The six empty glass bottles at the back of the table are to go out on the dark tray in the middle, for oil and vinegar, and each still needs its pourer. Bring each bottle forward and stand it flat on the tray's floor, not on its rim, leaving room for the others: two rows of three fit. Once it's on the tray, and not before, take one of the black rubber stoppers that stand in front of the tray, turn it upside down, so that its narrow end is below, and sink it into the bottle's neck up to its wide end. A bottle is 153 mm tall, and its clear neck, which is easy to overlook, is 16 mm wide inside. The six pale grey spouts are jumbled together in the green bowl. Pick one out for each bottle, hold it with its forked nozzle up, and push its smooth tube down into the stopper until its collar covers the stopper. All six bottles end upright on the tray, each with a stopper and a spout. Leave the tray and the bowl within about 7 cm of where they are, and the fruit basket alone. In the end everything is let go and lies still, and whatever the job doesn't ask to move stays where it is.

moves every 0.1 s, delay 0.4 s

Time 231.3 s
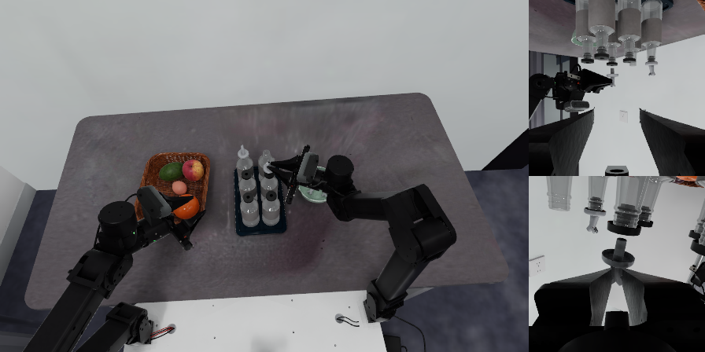C559 R500680362406500535466516407011 L458669327569534564432500573050

R502510499
R502509499
R501510499
R501511499
R501508499
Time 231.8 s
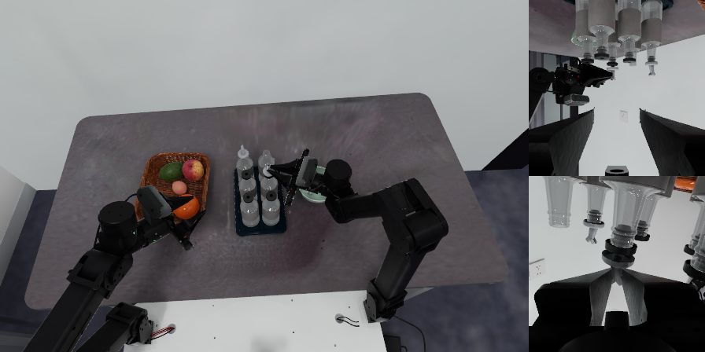C559 R500684362406500535466517407011 L458669327569534564432500573050

R502506499
R502505499
R501504499
R501504499
R501505499
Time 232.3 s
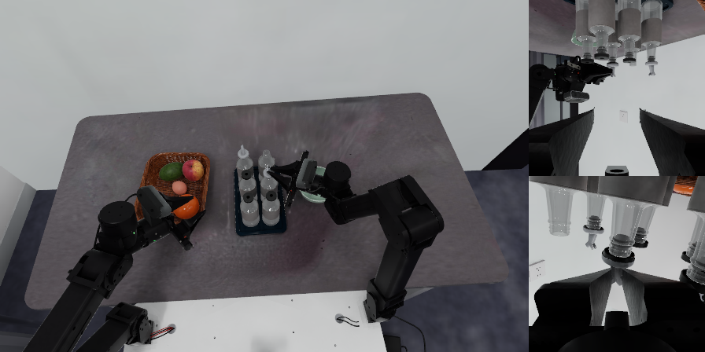C559 R500686362406499535466517408011 L458669327569534564432500573050

R501504499
R501502499
R501502499
R500502499
R500502500
hold
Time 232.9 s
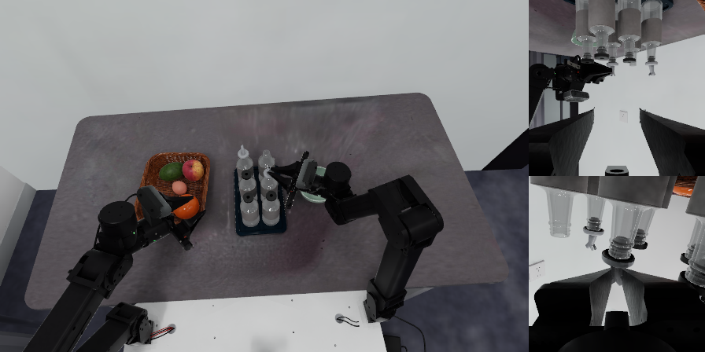C559 R500686362406500535466517408011 L458669327569534564432500573050

R500502500
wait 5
R500502500499500499534
R500501500500500499534
R500496500500500500526
R499491499501500500507
R499482500
R499477500503500501500
R508477498501503501500
R518480495498506501500
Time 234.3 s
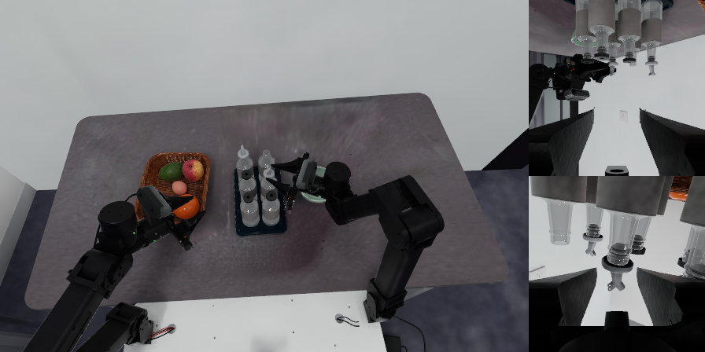C559 R500688362406503534466515407043 L458669327569534564432500573050

R521488496492509500500
R519495498486510499500
R518500500483511499500
R518503501483512499500
R517504501483512500500
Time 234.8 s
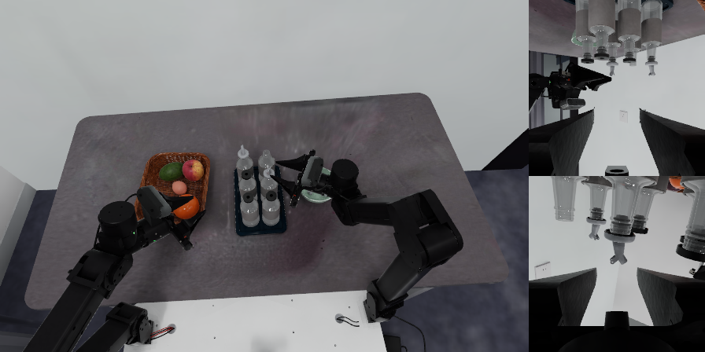C559 R504681360408504538462513408043 L458669327569534564432500573050

R517503501484512500500
R518503501484513499500
R518503501484513499500
R518502502485513499500
R518500503486513499500
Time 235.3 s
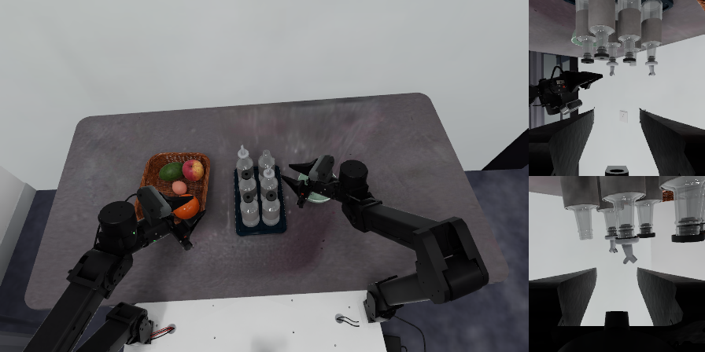C559 R513684360416520550447490416043 L458669327569534564432500573050

R518500504486513498500
R518501504486513498500
R518501503486514497500
R518501503487514497500
R518500503487514497481
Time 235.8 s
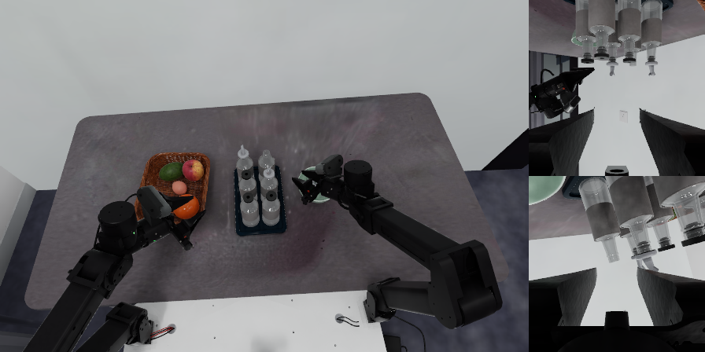C559 R521689359429540557431471434043 L458669327569534564432500573050

R518501504488514497481
R518501504488515496488
R519502504488515495500
R519502504488515495500
R520502504489515495500
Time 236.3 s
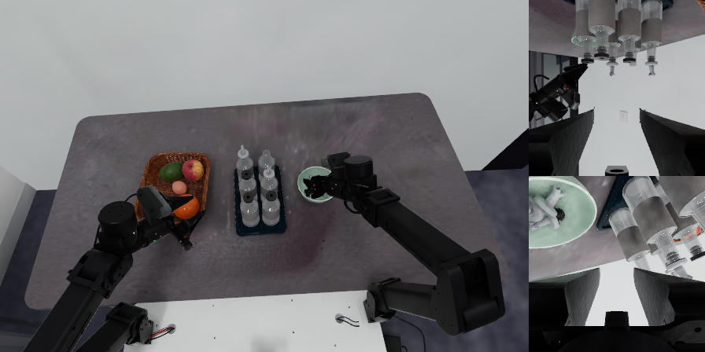C559 R530694359444561557417463458031 L458669327569534564432500573050

R520502504489515494500
R520502504490515493500
R520502504490515492500
R521503504490515492500
R522503505490515491500
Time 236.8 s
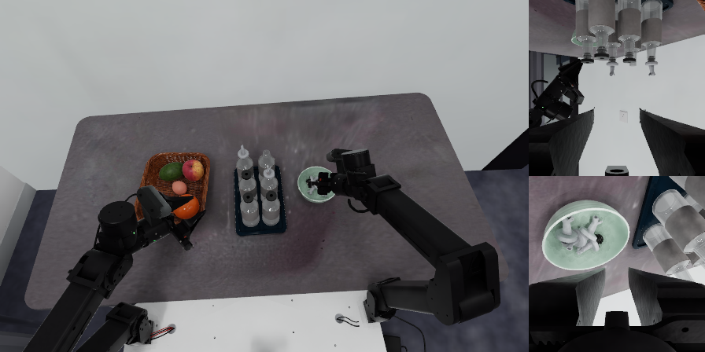C559 R539699358464579550407466487024 L458669327569534564432500573050

R522504504491515491500
R522503504491515490500
R522503504492515489500
R515500505496510492500
R513499504498509493500
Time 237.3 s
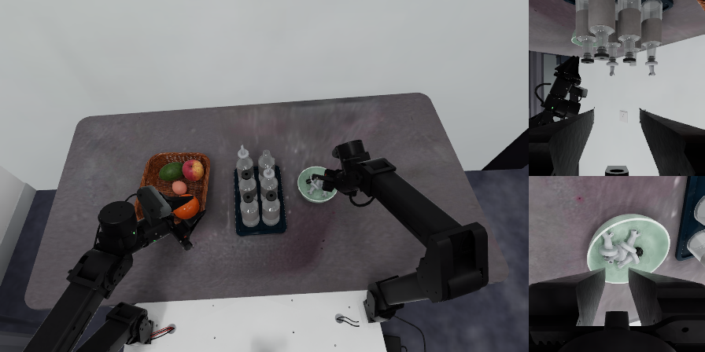C559 R548703358486592537403480513024 L458669327569534564432500573050

R513499506498508493500
R514499506498508493500
R511498505499507494500
R509497506500506495500
R508498506500505495500
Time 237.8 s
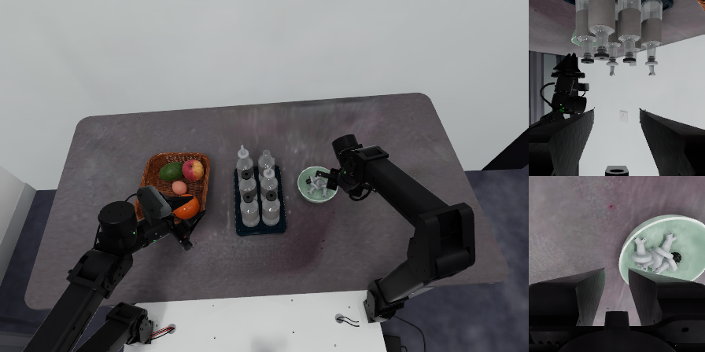C559 R555707358505597525405497531024 L458669327569534564432500573050

R508498506500505495500
R509498506500505495500
R509497506501505495500
R506496506502504496500
R503495506503502498500
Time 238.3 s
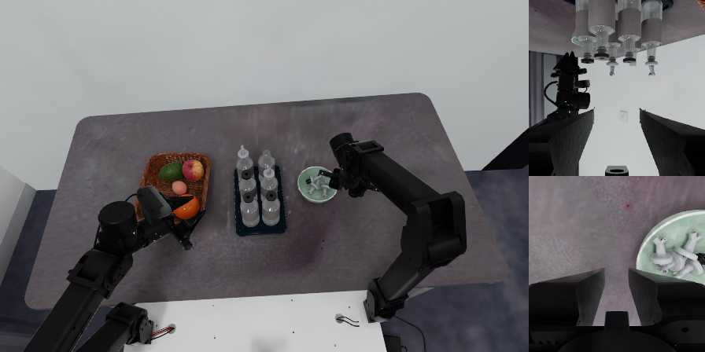C559 R560709358515597517408507538024 L458669327569534564432500573050

R501494507503501499500
R501494507503501499500
R501494507503501499500
R501495506504501499500
R501496505503500499500
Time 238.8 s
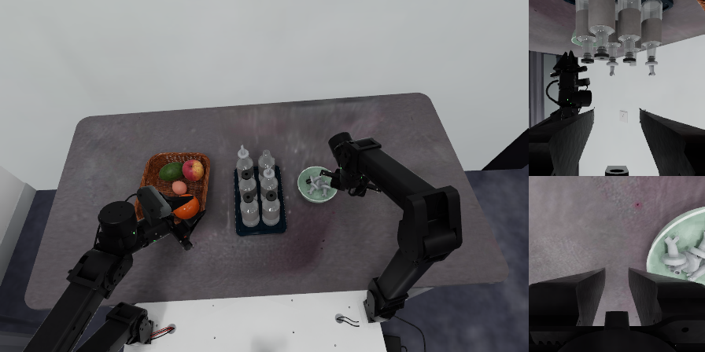C559 R562710357520597514410512542024 L458669327569534564432500573050

R500497504
R499499502
R499499502
hold
hold
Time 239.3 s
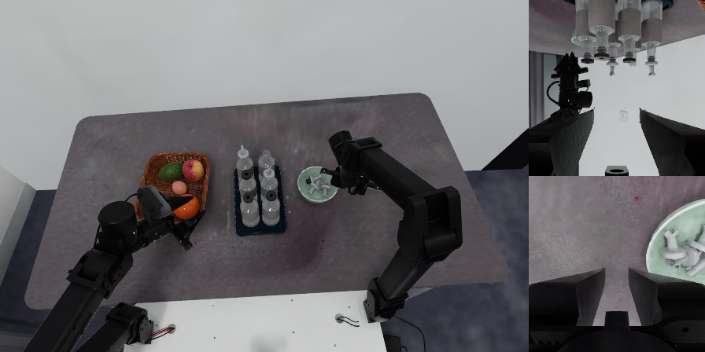C559 R562709359521597515410512543024 L458669327569534564432500573050

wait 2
R500500500497488498500
R500500500495476496500
R500500499491461493500
R500500499489451492500
R500501499487445491500
R500501499487444491500
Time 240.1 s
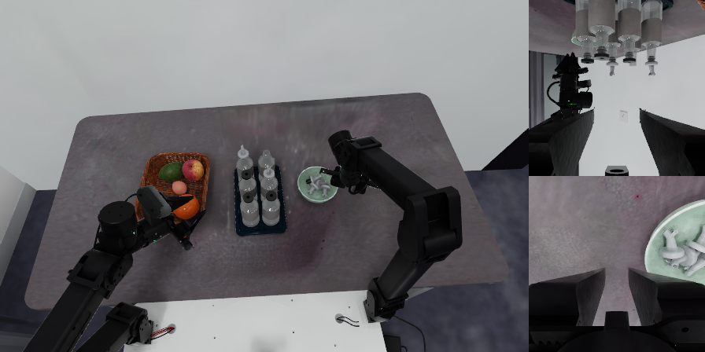C559 R562709359521596516408514536024 L458669327569534564432500573050

R500501499487444491500
R499501499487444491500
R499501499487443491500
R498501498487443491500
R498501498486443491500
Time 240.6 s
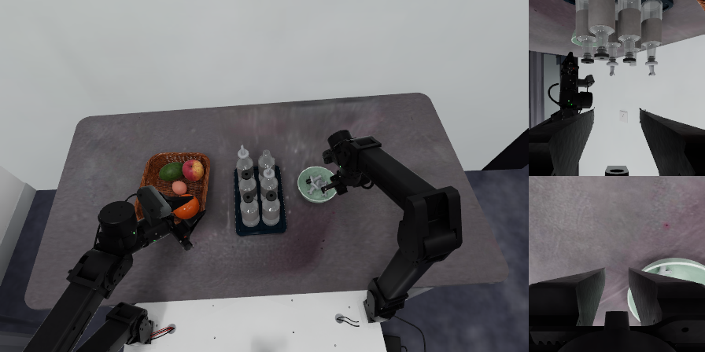C559 R562708359521596517412526460024 L458669327569534564432500573050

R498502498486443491500
R498503497486443492500
R497503497486444492500
R497503497486444492500
R497503497485443492500
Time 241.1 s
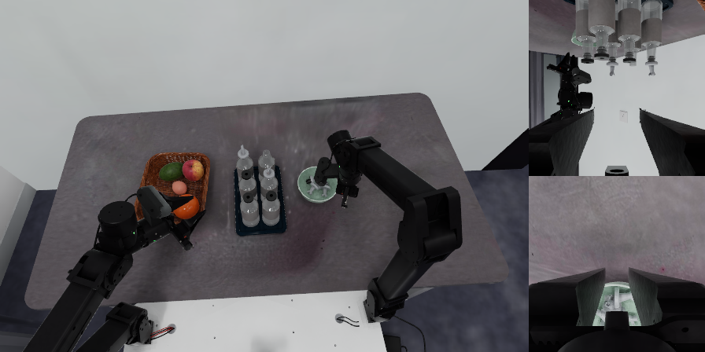C559 R563708360522596517479522405024 L458669327569534564432500573050

R497503496485443492500
R498503496485443492500
R498503496487449493500
R498503495488455494500
R496503494495472493500
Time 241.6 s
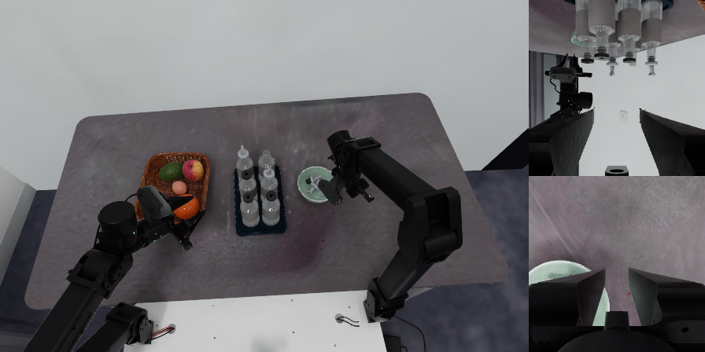C559 R563708360522596518561501421024 L458669327569534564432500573050

R494504492501487493500
R493504492506495492500
R494504493508498493500
R497503495505499496500
R499503497
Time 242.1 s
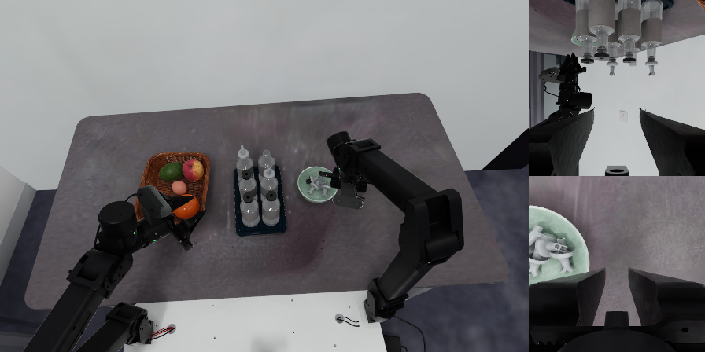C559 R562708360523595521595483473024 L458669327569534564432500573050

R500503497
R500503496
R500504495
R500504495
R499503496
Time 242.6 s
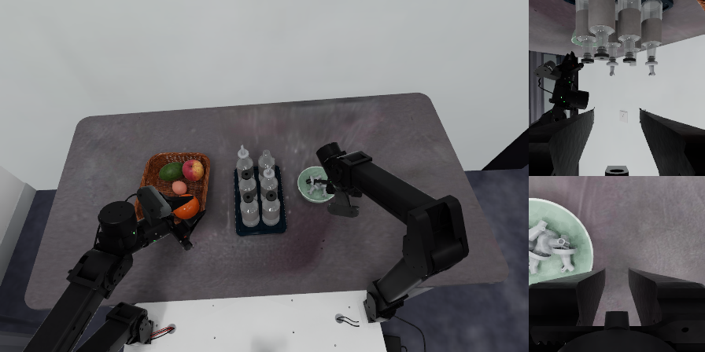C559 R560708359530590531594477475024 L458669327569534564432500573050

R499501498
hold
hold
hold
hold
hold
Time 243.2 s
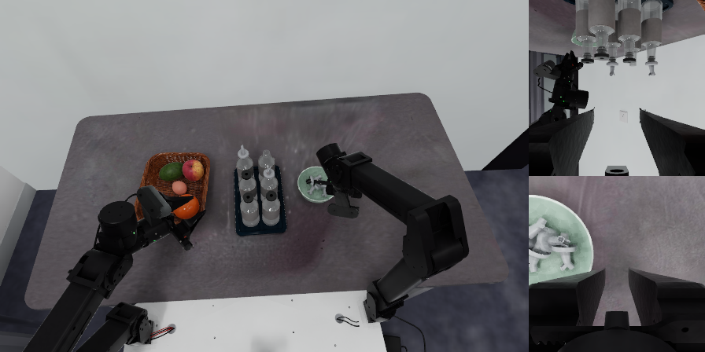C559 R560709359530591530594478475024 L458669327569534564432500573050

R487505504500500500494
R473510508500500500494
R475508508
R479509510
R479512513
R478517513
R483516512
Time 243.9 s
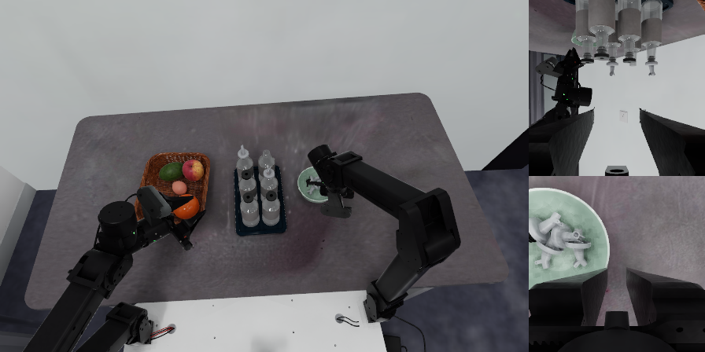C559 R554711359529591529594478476019 L458669327569534564432500573050

R491510509
R497509508
R501510507
R503512507
R503511505
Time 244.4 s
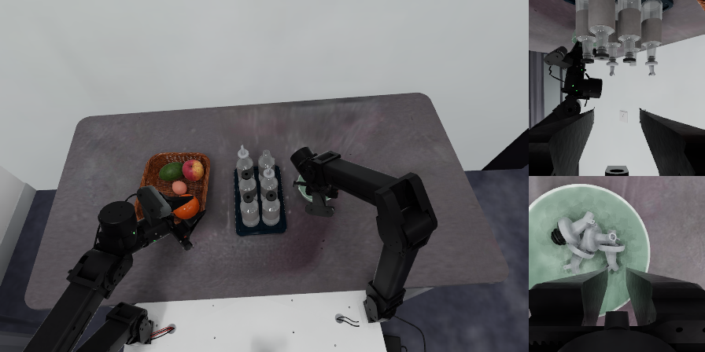C559 R546718363529591528594477475019 L458669327569534564432500573050

R503509504
R503508504
R502506503
R501507503
R501508503
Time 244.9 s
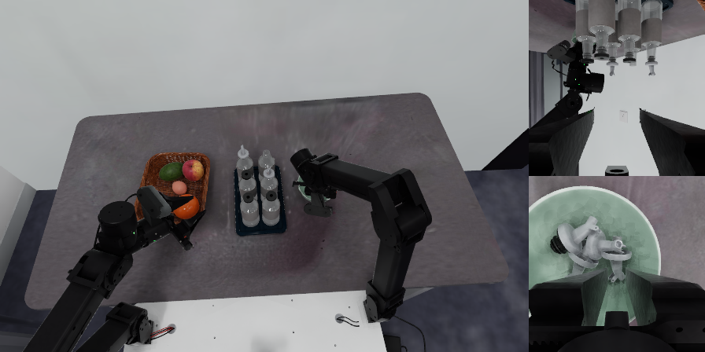C559 R546723365529591529594478474019 L458669327569534564432500573050

R502507502
R501504501
R500502501
R500502501500500500481
R500502501500500500481
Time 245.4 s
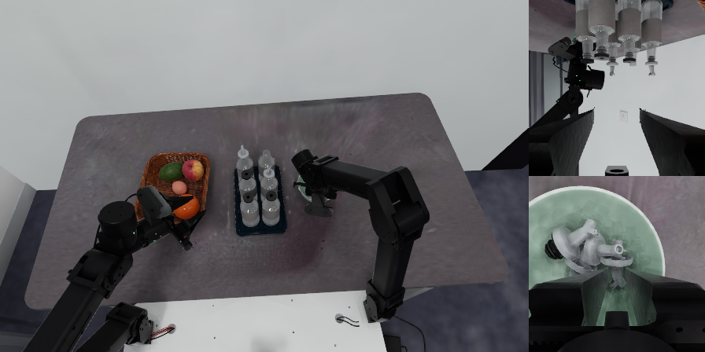C559 R547725366529591529594478474019 L458669327569534564432500573050

R500501501500500500489
R500501500500500500489
R500501500500500500489
hold
hold
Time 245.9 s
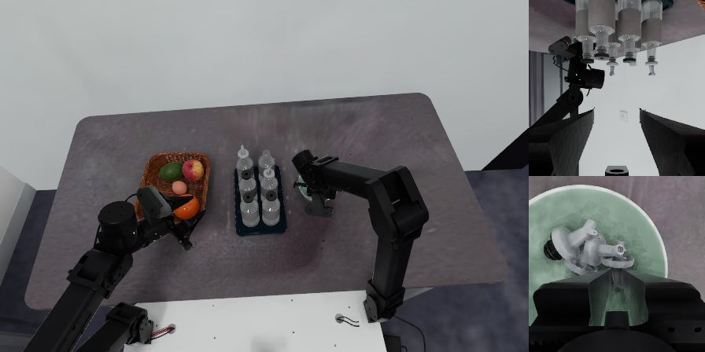C559 R547726366529591530594478474012 L458669327569534564432500573050

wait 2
R499496499
R499491499
R497484497499499500490
R495477497500498500490
R492463495501497501490
R492452493501497502490
R492461494504504507490
R493477494506510511490
R492487495507514514490
R491487496508514515490
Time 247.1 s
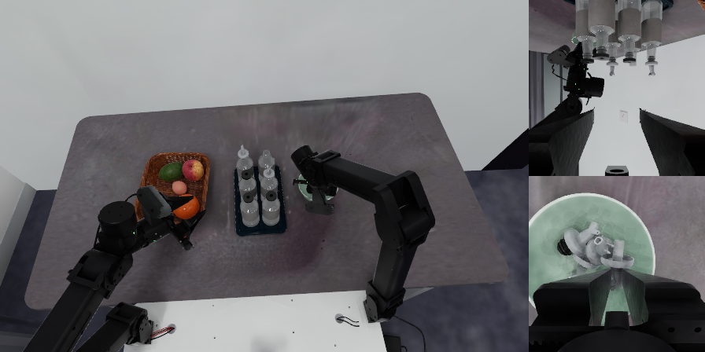C559 R546716365528591530595479476012 L458669327569534564432500573050

R489487497508515516490
R488487497508515517490
R487488497508515518490
R487488498508514519490
R486487498507514519490
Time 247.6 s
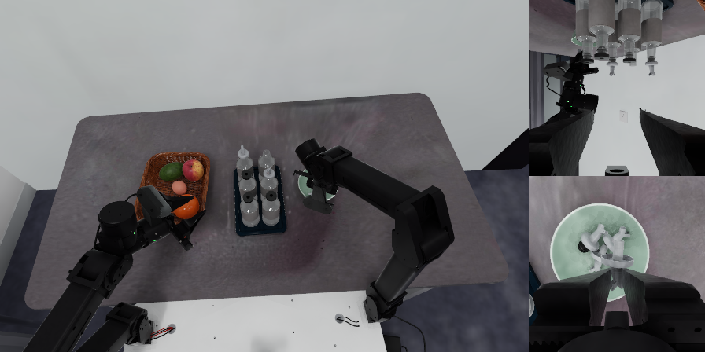C559 R543706362517592535592497461012 L458669327569534564432500573050

R485486498507514519490
R485487498506514520490
R485487498506514520490
R484486498505513521490
R484486498505513521490
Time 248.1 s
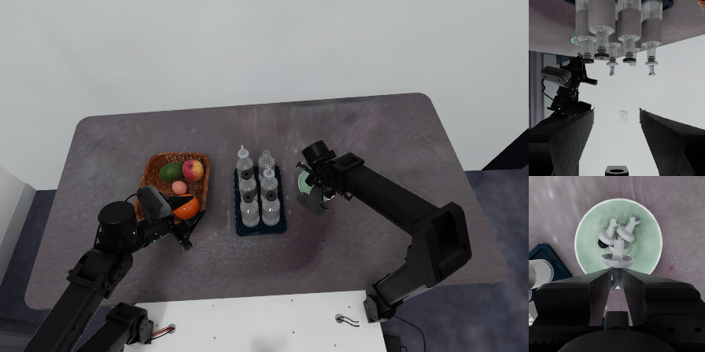C559 R539702360502591541579524444012 L458669327569534564432500573050

R484486498504512522490
R483485498504512522490
R483484498503512522490
R483484498503512522490
R483485498502511523490
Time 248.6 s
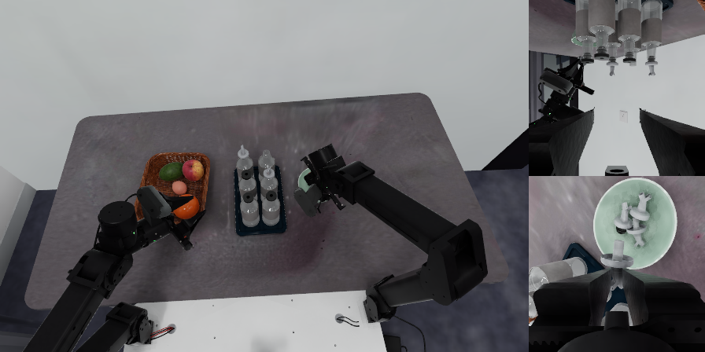C559 R533698358485587547557547432012 L458669327569534564432500573050

R483484498502511524490
R482483498501510524490
R482482498501509524490
R482482498500508524490
R482482498500508524490
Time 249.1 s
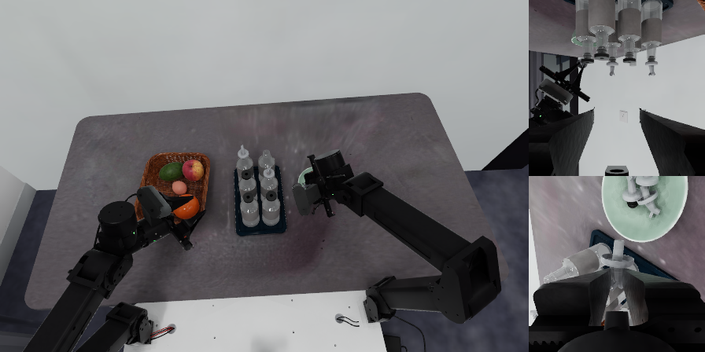C559 R528694355469579552528560425012 L458669327569534564432500573050

R482481497499508525490
R482481497499507525490
R482480497498506525490
R482480497497505525490
R482479497497504525490
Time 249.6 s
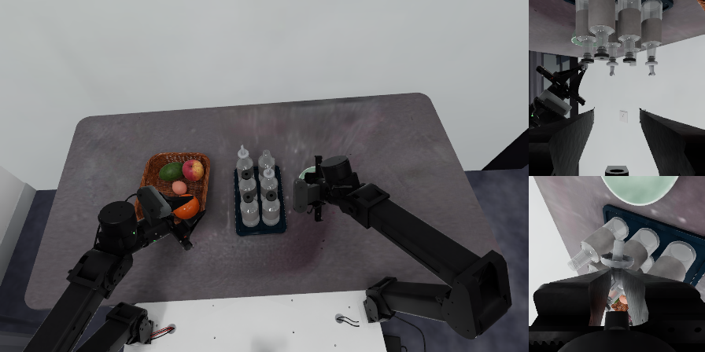C559 R522690353452568555497562421012 L458669327569534564432500573050

R482479497497504525490
R482478496496503525490
R482478496495502525490
R482477495495501525490
R482478495494500524490
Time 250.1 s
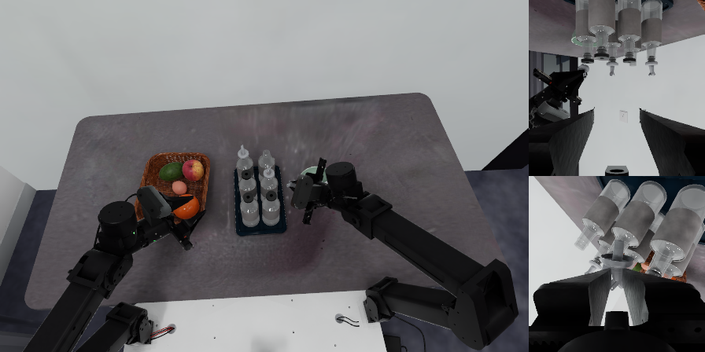C559 R515685350436553555471550418012 L458669327569534564432500573050

R482478495494499524490
R483478495494498524490
R484480494494497522490
R486480495495496518490
R488483496496497515490
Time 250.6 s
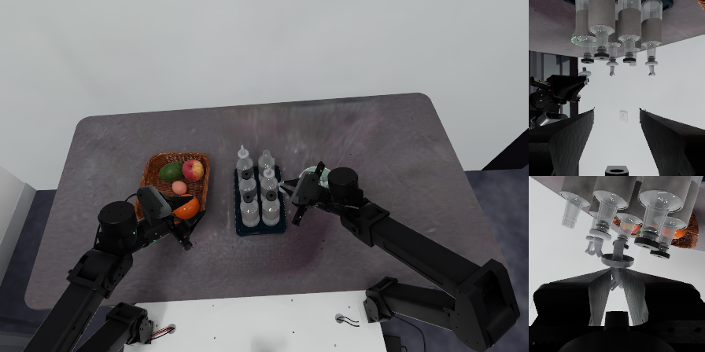C559 R508680347422536551456527414012 L458669327569534564432500573050

R492486497498498510490
R495492498500499507490
R496495499500499506490
R496498499500499506490
R496497499501499506490
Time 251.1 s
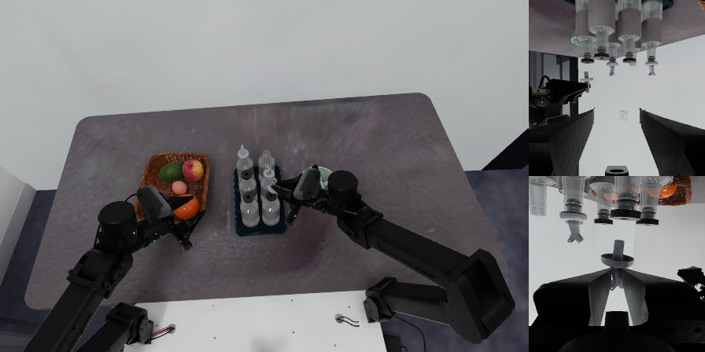C559 R502676345413522545455506411012 L458669327569534564432500573050

R497496499501499505490
R498493499502500504490
R498491500502500503490
R499491500502500503490
R499491501502500503490
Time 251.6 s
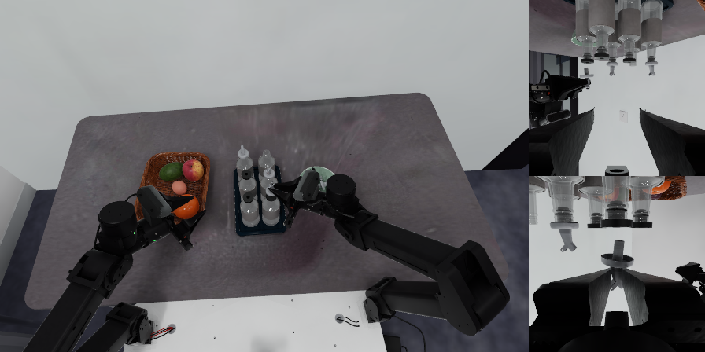C559 R501679344412519543456500410012 L458669327569534564432500573050

R499491501502500502490
R499493500
R500496500
R500498501
hold
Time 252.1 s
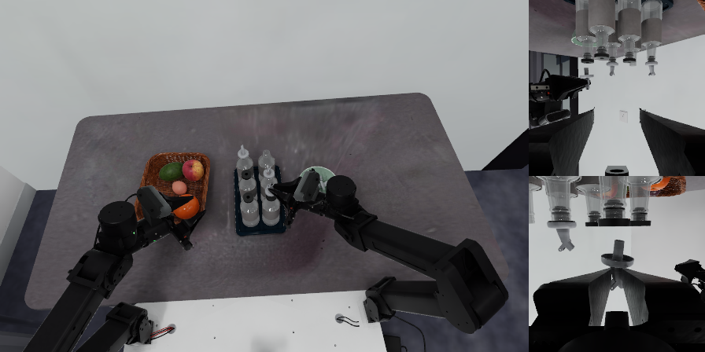C559 R501678344411517543457500410012 L458669327569534564432500573050

hold
hold
hold
hold
R500504500502500499490
R501509501505499498490
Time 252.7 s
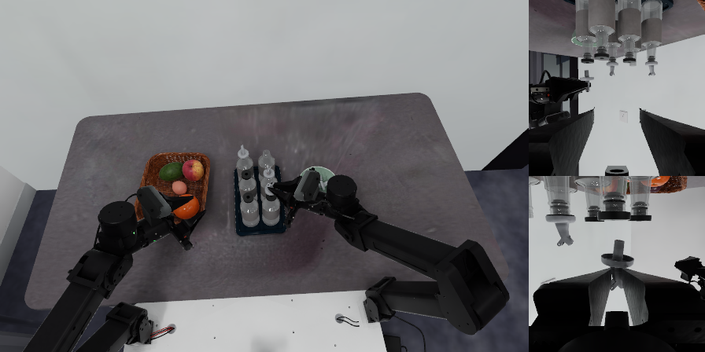C559 R501677344411515543457500410012 L458669327569534564432500573050

R501510501506499498490
R501509500506499498490
R500507499504499499490
R501508499
R501510499
R501511499
R500511499
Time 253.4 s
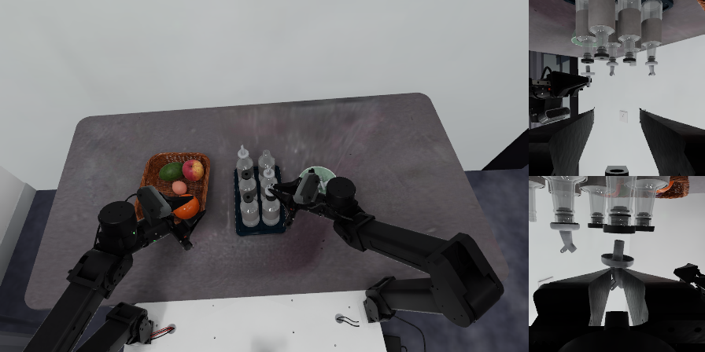C559 R501680345411515543457505410012 L458669327569534564432500573050

R500509499
R500508499
R501508499
R501509499
R501508499
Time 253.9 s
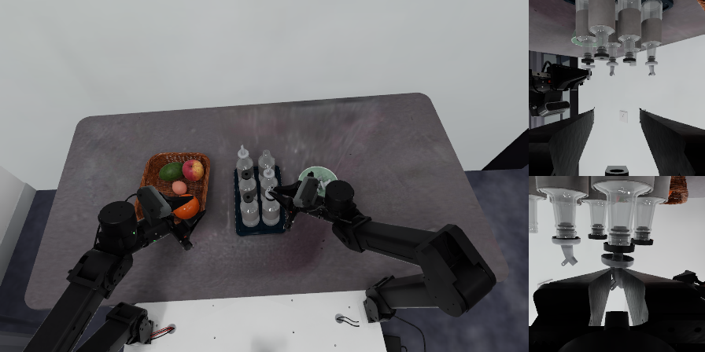C559 R501684345411515543458505410012 L458669327569534564432500573050

R501506499
R501504499
R501504498
R501504498
R501504499
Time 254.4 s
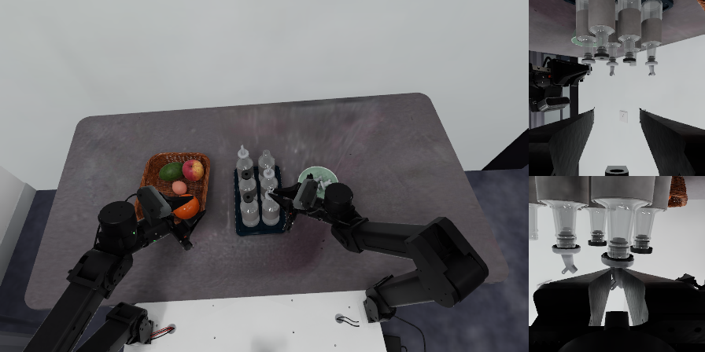C559 R501687345411514542458506409012 L458669327569534564432500573050

R501504499
R501504499
R501503499
R500503499
R500503499
R500503499
R500503499
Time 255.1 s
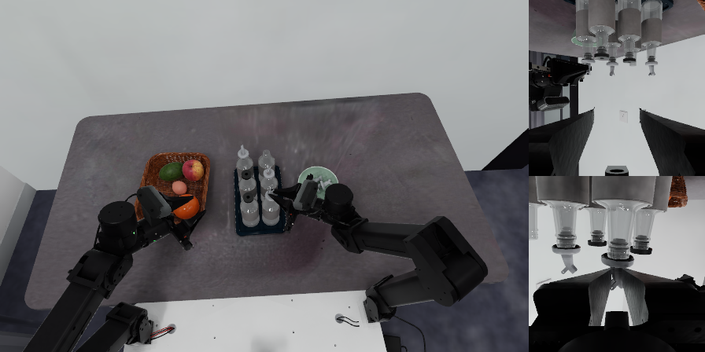C559 R501687345411513543458507410012 L458669327569534564432500573050

R500503499
R500503499
R500502499
R500502499
R500502500
hold
R500501500500500500533
R500501500500500500533
R500496500500500500525
R500493500500500500507
R500487500
R499481501
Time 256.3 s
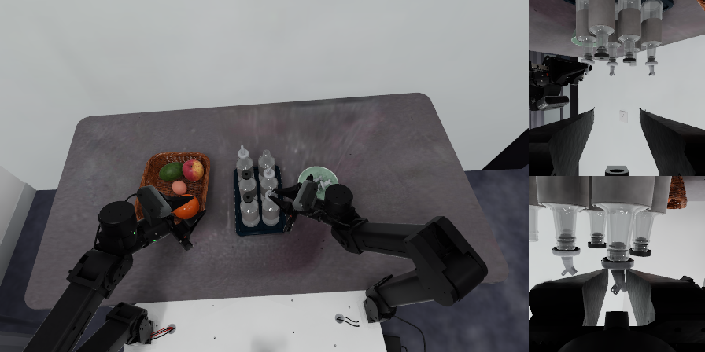C559 R501688345411514543458507410027 L458669327569534564432500573050

R508476499500503501500
R516473496499505502500
R519482500492508503500
R517492505486509503500
R516497509483510503500
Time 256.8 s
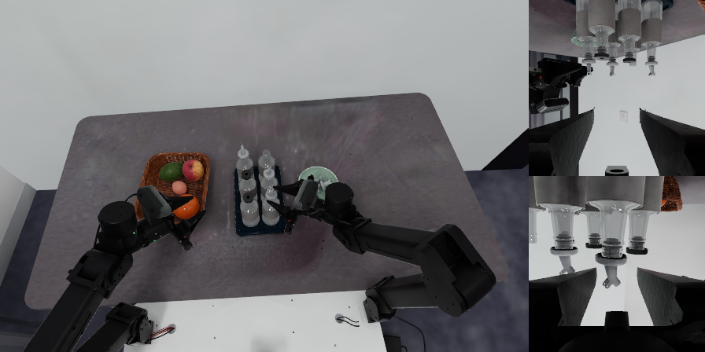C559 R502686343411518542458504409043 L458669327569534564432500573050

R514493511484511504500
R513494512485511505500
R513495513485511505500
R513495514486512505500
R512494514486512505500
